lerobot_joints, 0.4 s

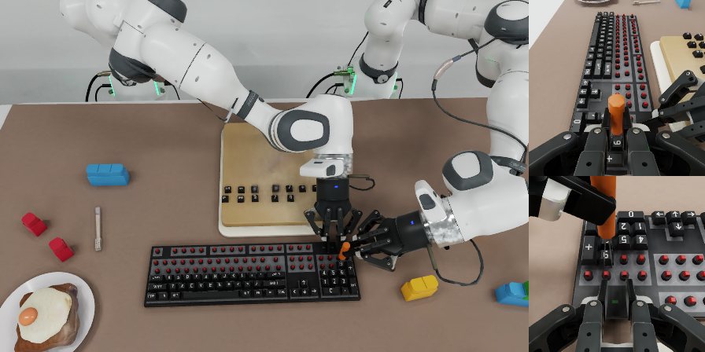R joints 19 63 46 -70 -102 122 97, 654 161 29, 75 0 -66, 0 -100 0, 22. L joints 45 78 -80 -91 22 129 76, 698 177 102, 1 -84 -55, -100 0 0, 14. Camera 1059 -31 876, -58 4 -81, 4 100 2
{"right_j1.pos": 18.7, "right_j2.pos": 62.8, "right_j3.pos": 46.3, "right_j4.pos": -70.4, "right_j5.pos": -101.5, "right_j6.pos": 121.9, "right_j7.pos": 97.2, "right_grip.pos": 25, "left_j1.pos": 45.1, "left_j2.pos": 77.8, "left_j3.pos": -79.8, "left_j4.pos": -90.7, "left_j5.pos": 21.8, "left_j6.pos": 128.9, "left_j7.pos": 76.1, "left_grip.pos": 16}

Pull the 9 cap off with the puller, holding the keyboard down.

{"right_j1.pos": 18.7, "right_j2.pos": 63.6, "right_j3.pos": 46.1, "right_j4.pos": -70.5, "right_j5.pos": -101.3, "right_j6.pos": 122.1, "right_j7.pos": 97.4, "right_grip.pos": 25, "left_j1.pos": 45.5, "left_j2.pos": 75.6, "left_j3.pos": -81.2, "left_j4.pos": -90.3, "left_j5.pos": 20.3, "left_j6.pos": 127.3, "left_j7.pos": 75.0, "left_grip.pos": 0}
